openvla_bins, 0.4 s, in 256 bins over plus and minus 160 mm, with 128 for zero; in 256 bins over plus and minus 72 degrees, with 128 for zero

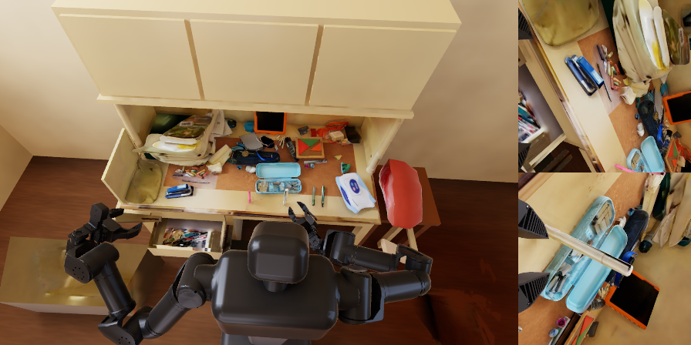R 164 157 1359, -34 -60 73, 81 -58 -10, 35. L -481 172 1160, 44 -24 87, 83 48 -28, 94. Camera 1278, 1 -55 -84

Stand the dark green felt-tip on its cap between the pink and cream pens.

155 117 133 117 159 83 99 128 128 128 128 128 128 255
